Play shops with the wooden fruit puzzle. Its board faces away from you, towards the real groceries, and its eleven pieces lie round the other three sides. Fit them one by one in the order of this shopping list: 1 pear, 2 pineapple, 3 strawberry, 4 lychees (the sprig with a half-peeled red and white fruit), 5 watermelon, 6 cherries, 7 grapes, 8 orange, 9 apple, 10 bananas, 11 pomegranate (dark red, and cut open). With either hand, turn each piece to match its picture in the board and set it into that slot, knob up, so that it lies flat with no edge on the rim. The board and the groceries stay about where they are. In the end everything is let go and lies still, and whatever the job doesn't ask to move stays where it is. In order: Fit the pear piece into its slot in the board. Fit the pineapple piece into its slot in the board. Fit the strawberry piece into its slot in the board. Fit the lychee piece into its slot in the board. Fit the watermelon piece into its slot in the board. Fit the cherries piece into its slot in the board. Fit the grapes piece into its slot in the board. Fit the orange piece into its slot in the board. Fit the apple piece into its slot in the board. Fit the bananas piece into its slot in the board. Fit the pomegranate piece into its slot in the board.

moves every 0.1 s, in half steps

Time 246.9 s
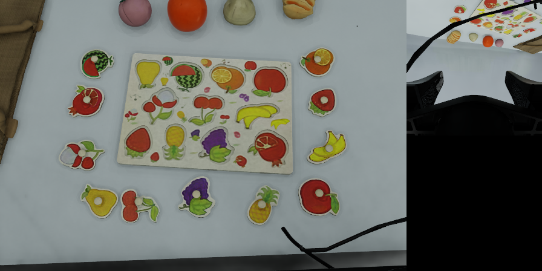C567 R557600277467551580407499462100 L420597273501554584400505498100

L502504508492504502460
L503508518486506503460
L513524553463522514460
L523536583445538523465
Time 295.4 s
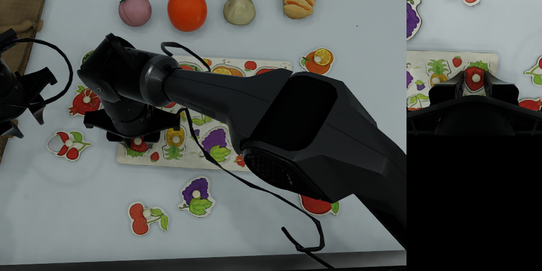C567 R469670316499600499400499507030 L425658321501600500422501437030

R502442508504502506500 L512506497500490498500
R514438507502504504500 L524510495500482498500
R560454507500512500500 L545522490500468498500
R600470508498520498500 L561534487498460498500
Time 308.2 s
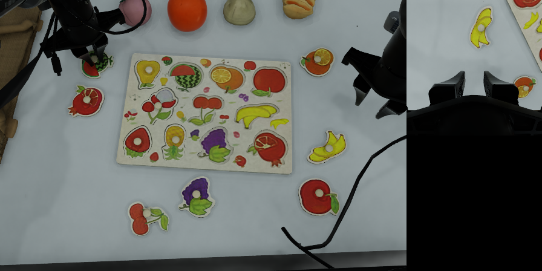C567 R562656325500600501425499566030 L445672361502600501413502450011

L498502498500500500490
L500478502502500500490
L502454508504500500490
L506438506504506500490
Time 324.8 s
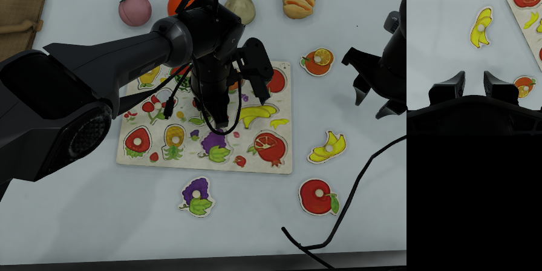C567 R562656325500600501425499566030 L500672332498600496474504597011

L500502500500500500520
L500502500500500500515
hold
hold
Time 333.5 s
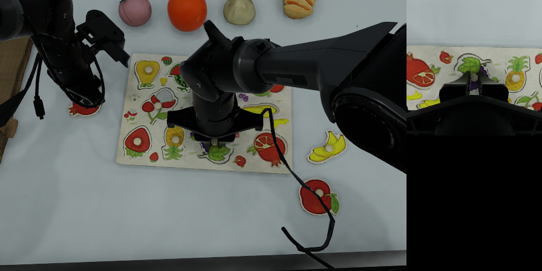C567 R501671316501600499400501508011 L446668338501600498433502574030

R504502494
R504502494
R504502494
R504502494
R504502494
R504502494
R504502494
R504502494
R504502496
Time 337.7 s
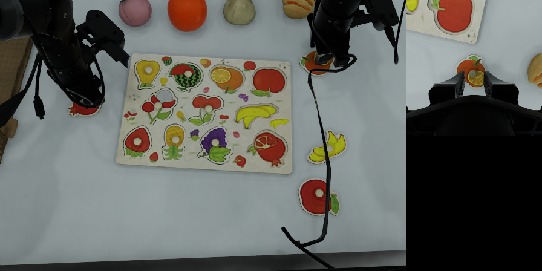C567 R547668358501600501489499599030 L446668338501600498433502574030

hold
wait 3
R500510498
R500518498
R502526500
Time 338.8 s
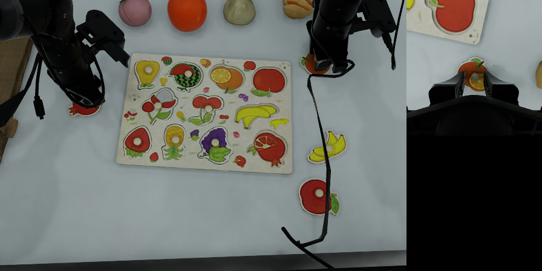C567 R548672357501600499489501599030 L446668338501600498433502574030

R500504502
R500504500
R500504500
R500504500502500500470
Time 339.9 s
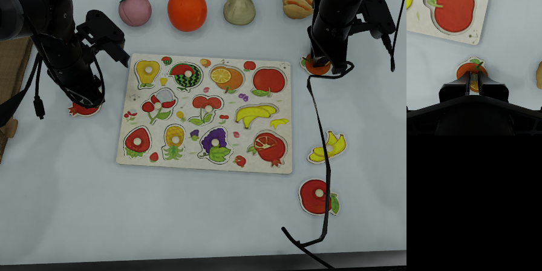C567 R547672358501600501489499599011 L446668338501600498433502574030

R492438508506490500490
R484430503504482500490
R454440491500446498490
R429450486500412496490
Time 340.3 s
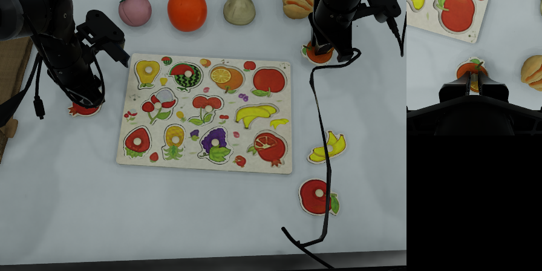C567 R545663358500600503476497597011 L446668338501600498433502574030

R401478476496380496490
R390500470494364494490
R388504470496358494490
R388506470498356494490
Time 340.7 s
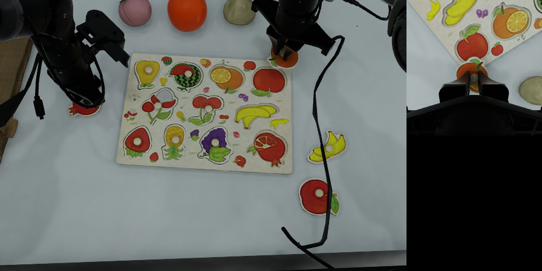C567 R531663354499600502423498564011 L446668338501600498433502574030

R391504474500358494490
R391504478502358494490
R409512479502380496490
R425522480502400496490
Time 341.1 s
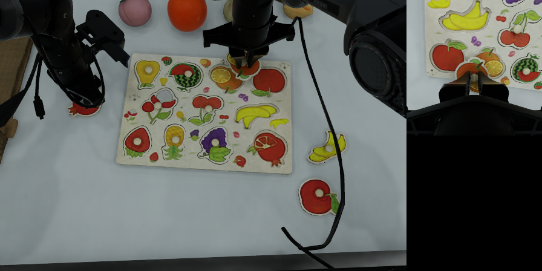C567 R514664351497600501400498494011 L446668338501600498433502574030

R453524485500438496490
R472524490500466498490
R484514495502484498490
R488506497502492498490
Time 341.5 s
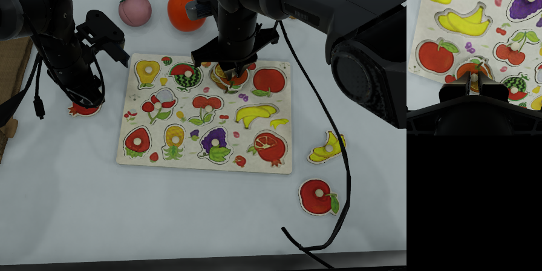C567 R510669348498600499405498470011 L446668338501600498433502574030

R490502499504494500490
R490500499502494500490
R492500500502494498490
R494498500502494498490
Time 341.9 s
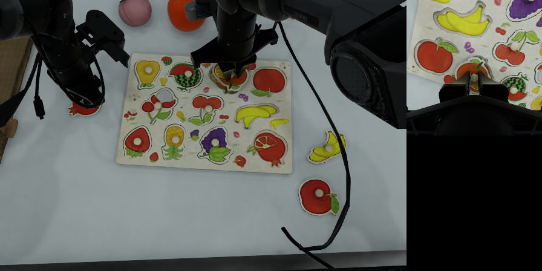C567 R509669348498600499405498469011 L446668338501600498433502574030

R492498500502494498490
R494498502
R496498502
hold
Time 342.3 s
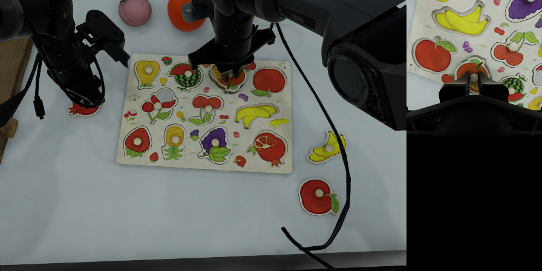C567 R508669348499600500406499467011 L446668338501600498433502574030

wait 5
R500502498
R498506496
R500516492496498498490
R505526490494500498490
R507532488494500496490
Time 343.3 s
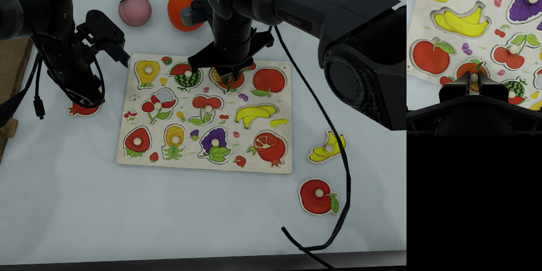C567 R508671347500600499406499466011 L446668338501600498433502574030

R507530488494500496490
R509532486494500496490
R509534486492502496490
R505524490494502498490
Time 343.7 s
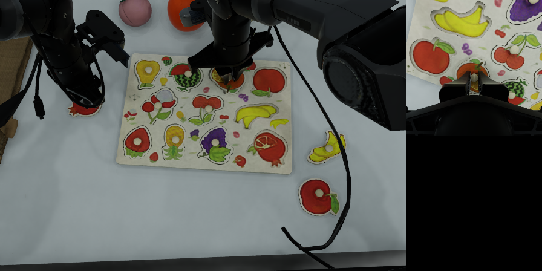C567 R508671347500600499406500466011 L446668338501600498433502574030

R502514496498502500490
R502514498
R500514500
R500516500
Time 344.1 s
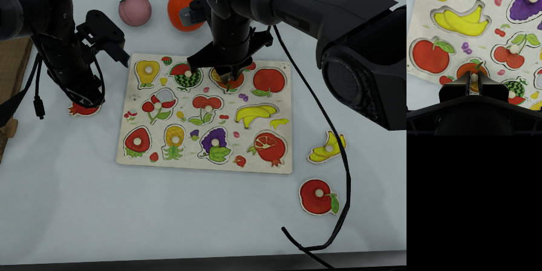C567 R508671347500600499406500466011 L446668338501600498433502574030

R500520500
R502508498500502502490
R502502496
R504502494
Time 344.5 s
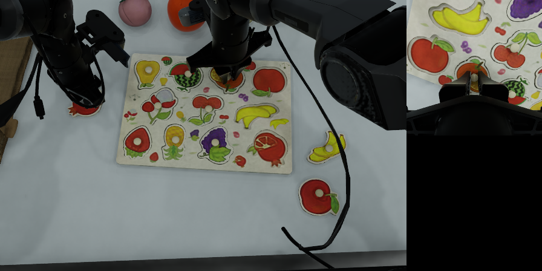C567 R508672348500600499406500466011 L446668338501600498433502574030

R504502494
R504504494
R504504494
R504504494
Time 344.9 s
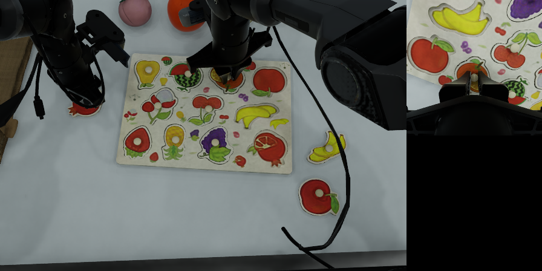C567 R508672348500600500406500466011 L446668338501600498433502574030

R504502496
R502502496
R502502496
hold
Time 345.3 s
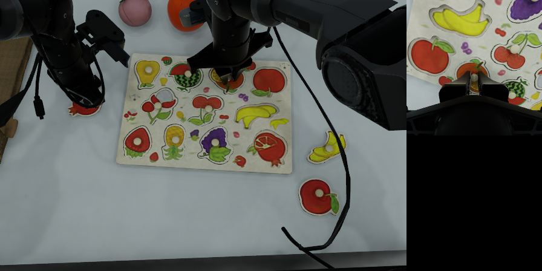C567 R508672347500600500406500466011 L446668338501600498433502574030

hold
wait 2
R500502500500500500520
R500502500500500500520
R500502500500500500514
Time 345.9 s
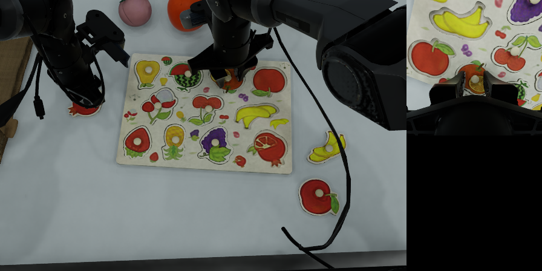C567 R508672347500600499406500466029 L446668338501600498433502574030

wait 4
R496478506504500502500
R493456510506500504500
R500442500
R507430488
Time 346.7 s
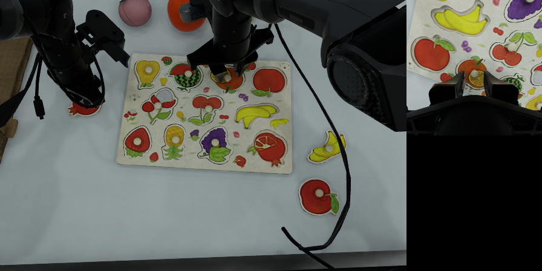C567 R508667347498600501406499466030 L446668338501600498433502574030

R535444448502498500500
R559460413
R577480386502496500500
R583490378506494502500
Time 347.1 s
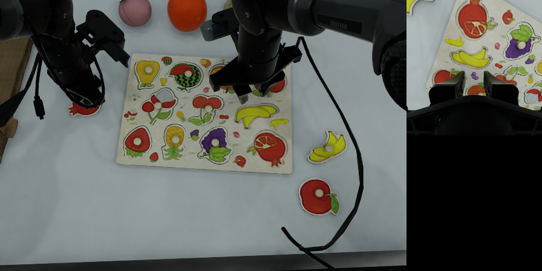C567 R519662331500600498406499466030 L446668338501600498433502574030

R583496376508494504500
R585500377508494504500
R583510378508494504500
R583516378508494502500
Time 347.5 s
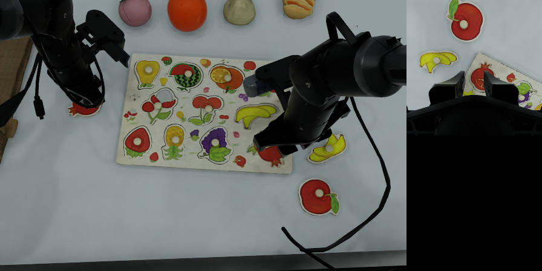C567 R534663307499600499407499464030 L446668338501600498433502574030

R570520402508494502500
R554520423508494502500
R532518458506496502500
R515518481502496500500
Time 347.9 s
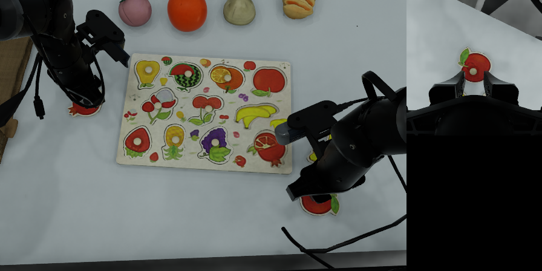C567 R543666294499600499408499462030 L446668338501600498433502574030

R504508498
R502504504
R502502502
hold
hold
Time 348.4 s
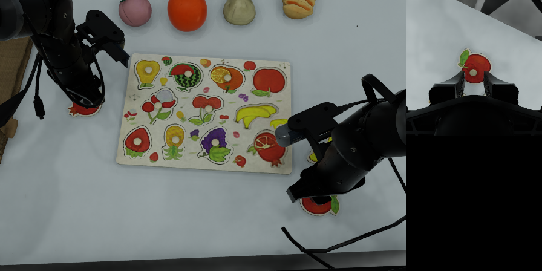C567 R543667294499600500408499461030 L446668338501600498433502574030

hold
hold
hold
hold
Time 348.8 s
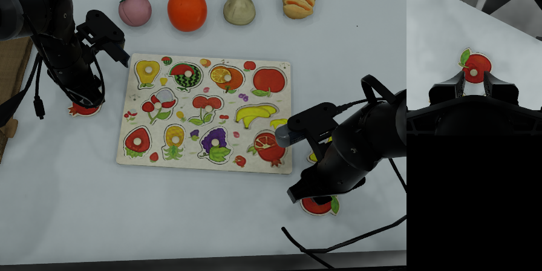C567 R544667294499600500408499460030 L446668338501600498433502574030

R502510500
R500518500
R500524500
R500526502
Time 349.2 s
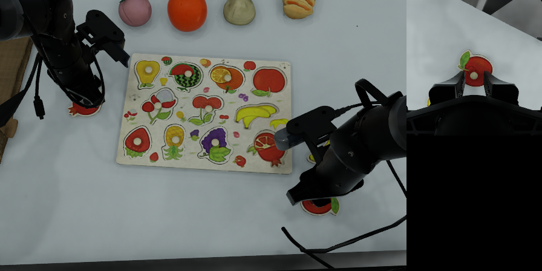C567 R544670294499600500408499460030 L446668338501600498433502574030

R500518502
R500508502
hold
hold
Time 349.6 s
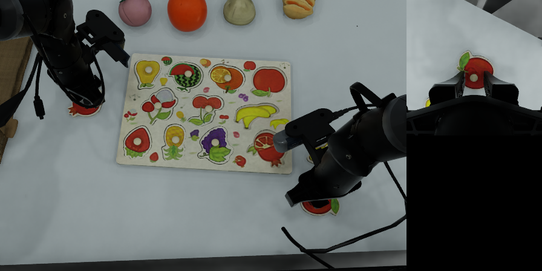C567 R544672294499600500408499460030 L446668338501600498433502574030

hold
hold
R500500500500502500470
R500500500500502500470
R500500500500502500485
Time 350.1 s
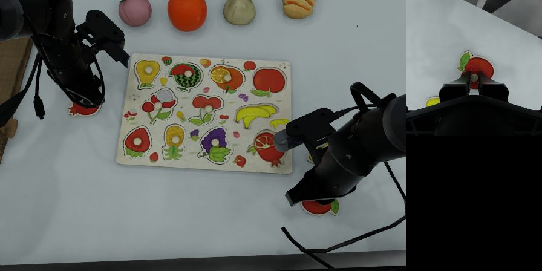C567 R544672294499600500408499461011 L446668338501600498433502574030

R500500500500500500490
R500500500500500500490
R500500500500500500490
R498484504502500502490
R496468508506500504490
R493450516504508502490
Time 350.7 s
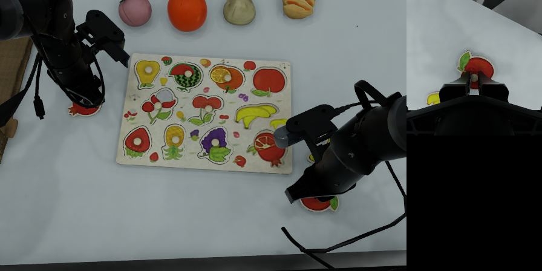C567 R543669295498600503408499461011 L446668338501600498433502574030

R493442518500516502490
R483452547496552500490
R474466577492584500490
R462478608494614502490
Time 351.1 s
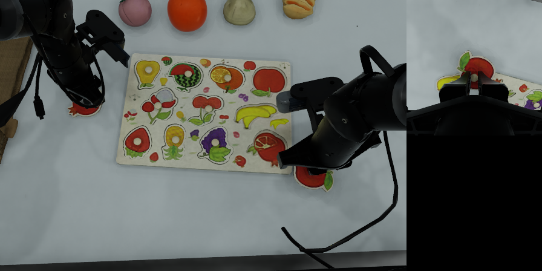C567 R540663304499600503401499488011 L446668338501600498433502574030

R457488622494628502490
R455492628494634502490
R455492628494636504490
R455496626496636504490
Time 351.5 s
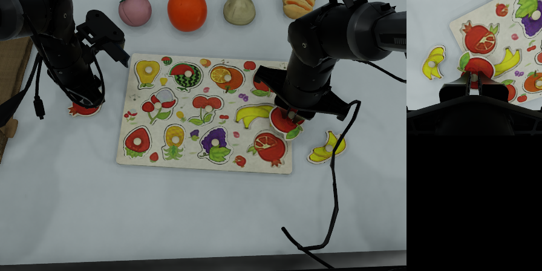C567 R532663324500600503413499550011 L446668338501600498433502574030

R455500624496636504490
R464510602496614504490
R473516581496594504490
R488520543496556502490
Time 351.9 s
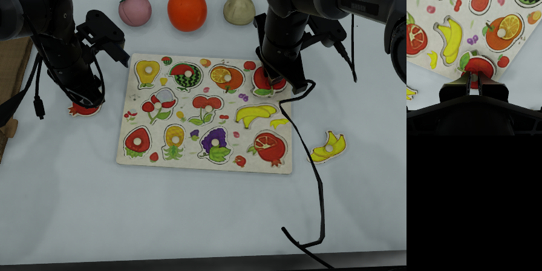C567 R525666345501600503467498594011 L446668338501600498433502574030

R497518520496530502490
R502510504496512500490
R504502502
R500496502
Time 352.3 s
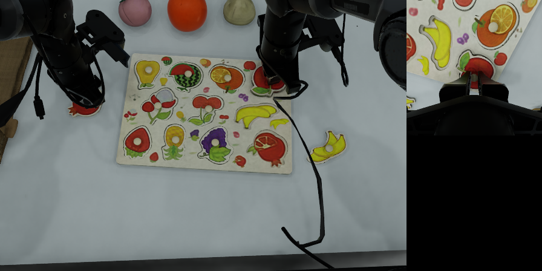C567 R526669346502600501475499597011 L446668338501600498433502574030

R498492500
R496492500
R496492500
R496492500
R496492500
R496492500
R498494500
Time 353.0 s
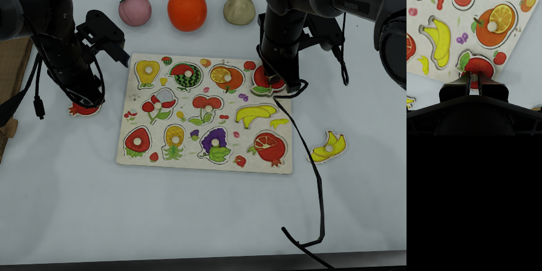C567 R525669346502600501475499597011 L446668338501600498433502574030

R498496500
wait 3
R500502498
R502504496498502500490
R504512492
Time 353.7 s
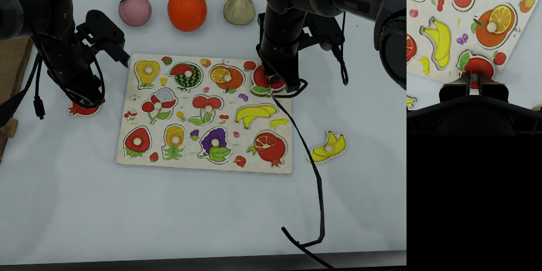C567 R525669346502600501476500597011 L446668338501600498433502574030

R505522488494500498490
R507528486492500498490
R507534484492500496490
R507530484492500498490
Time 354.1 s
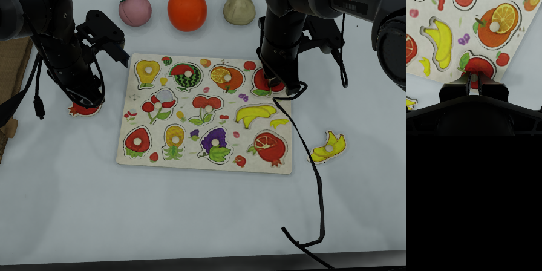C567 R526670346502600499477501597011 L446668338501600498433502574030

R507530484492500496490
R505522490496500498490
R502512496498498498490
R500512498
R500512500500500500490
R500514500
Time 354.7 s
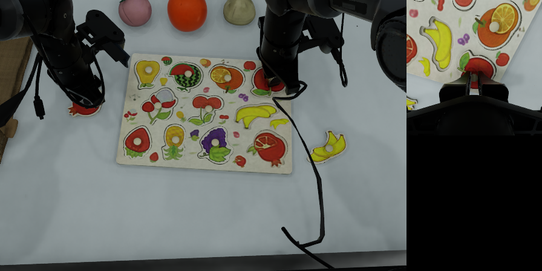C567 R526670346502600499477502597011 L446668338501600498433502574030

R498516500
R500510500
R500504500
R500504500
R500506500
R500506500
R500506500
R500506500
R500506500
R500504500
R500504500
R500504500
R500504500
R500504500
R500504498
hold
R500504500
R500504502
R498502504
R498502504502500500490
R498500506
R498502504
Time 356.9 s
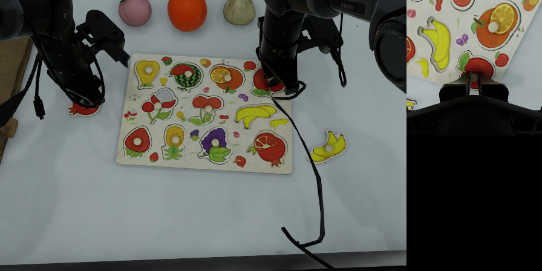C567 R525671346502600499477502597011 L446668338501600498433502574030

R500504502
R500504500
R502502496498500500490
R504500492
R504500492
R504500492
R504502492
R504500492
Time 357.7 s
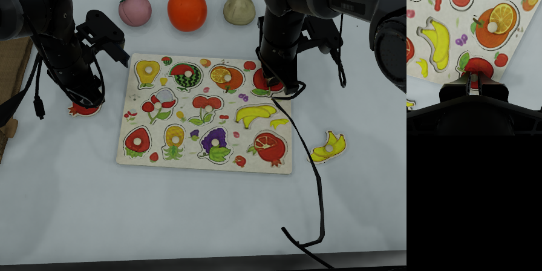C567 R525671346502600499477501597011 L446668338501600498433502574030

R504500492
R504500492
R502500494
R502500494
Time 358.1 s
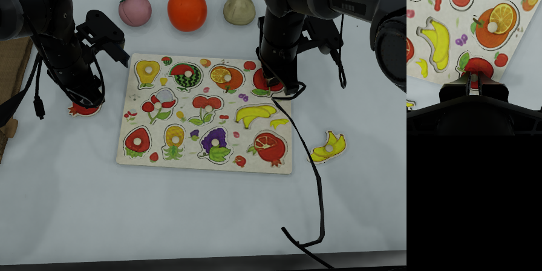C567 R525671346502600500477501597011 L446668338501600498433502574030

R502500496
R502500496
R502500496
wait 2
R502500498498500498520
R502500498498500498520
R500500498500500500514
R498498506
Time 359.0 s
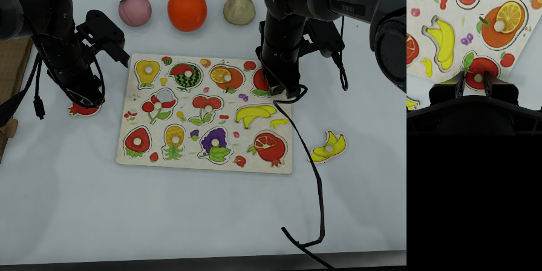C567 R526672344503600497477503597030 L446668338501600498433502574030

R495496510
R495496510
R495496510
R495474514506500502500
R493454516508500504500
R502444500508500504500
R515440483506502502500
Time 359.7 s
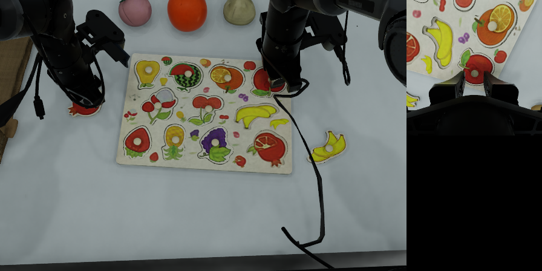C567 R526666345501600501477500597030 L446668338501600498433502574030

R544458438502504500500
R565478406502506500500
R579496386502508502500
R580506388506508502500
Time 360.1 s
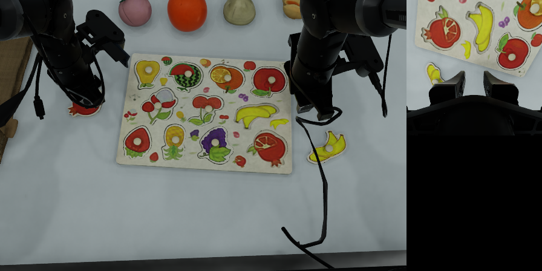C567 R535662331502600499480501598030 L446668338501600498433502574030

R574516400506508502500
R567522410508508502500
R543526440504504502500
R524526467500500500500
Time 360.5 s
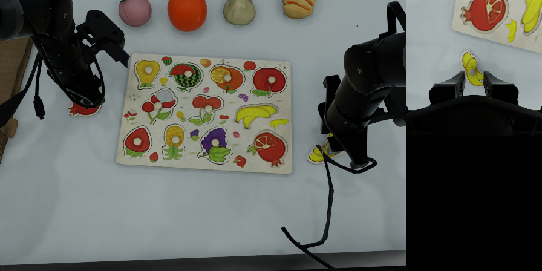C567 R547666314501600500486500599030 L446668338501600498433502574030

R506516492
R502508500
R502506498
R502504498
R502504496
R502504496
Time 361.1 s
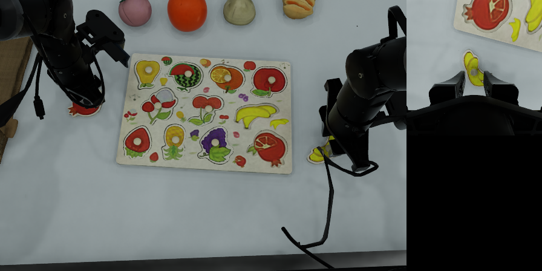C567 R548667313501600501485499599030 L446668338501600498433502574030

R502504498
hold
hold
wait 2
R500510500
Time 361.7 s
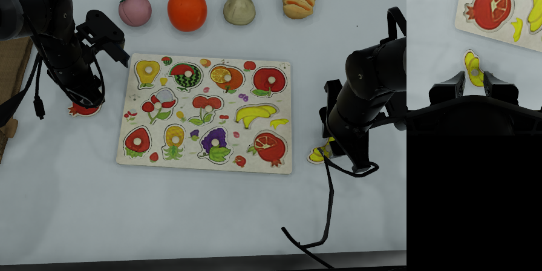C567 R548668313501600500485500599030 L446668338501600498433502574030

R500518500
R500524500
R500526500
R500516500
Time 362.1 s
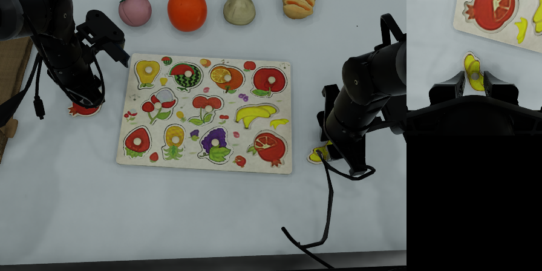C567 R548671313501600500485500599030 L446668338501600498433502574030

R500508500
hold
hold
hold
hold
